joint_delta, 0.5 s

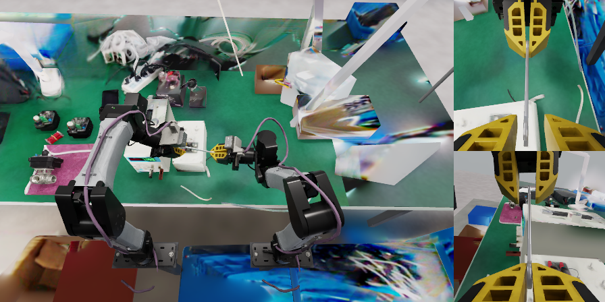R joints 14 91 34 49 -70 -19, 291 3 195, 10 99 -5, 97 -9 20, 3. L joints -2 90 83 -76 48 95, 289 101 231, 7 -74 -67, -98 9 -19, 21. Camera -110 -26 895, 51 -2 -86, 0 -100 2

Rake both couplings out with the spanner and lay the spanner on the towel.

R500500499500500500497 L490491492526492483501
